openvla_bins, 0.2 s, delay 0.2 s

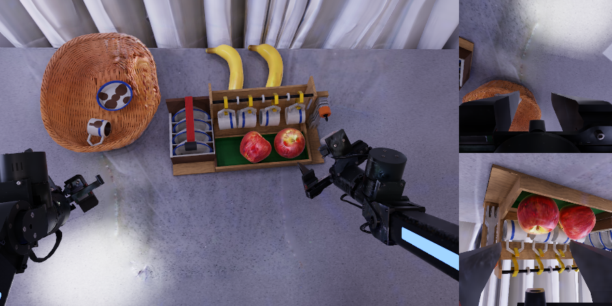R 196 9 760, -43 -42 80, -85 49 -21, 83. L -292 91 612, -16 2 99, -84 52 -15, 46. Camera 804, 1 -40 -92

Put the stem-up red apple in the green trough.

147 139 95 128 142 143 255 128 128 128 128 128 128 141
